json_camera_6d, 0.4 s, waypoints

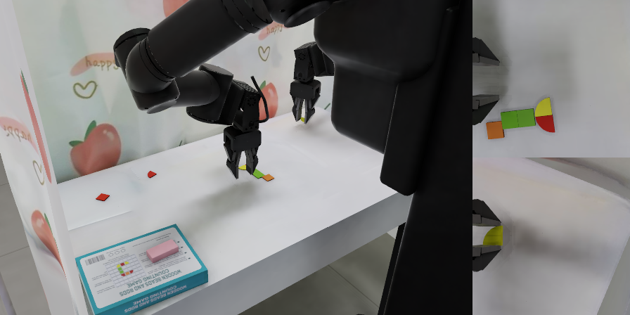R 212 -129 1432, 0 86 51, 84 28 -46, 23. L 16 33 1167, 1 86 52, 89 -24 38, 35. Camera 674, 0 -86 -52
{"right": {"position": [0.212, -0.129, 1.432], "rotation": [0.539, -0.432, 0.723, 0.842, 0.277, -0.462], "gripper": 0.023}, "left": {"position": [0.016, 0.033, 1.167], "rotation": [-0.450, -0.458, 0.766, 0.893, -0.238, 0.382], "gripper": 0.035}}

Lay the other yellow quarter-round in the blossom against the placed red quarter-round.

{"right": {"position": [0.190, -0.120, 1.412], "rotation": [0.107, -0.513, 0.852, 0.994, 0.053, -0.093], "gripper": 0.019}, "left": {"position": [-0.026, 0.035, 1.158], "rotation": [-0.386, -0.478, 0.789, 0.923, -0.201, 0.329], "gripper": 0.036}}
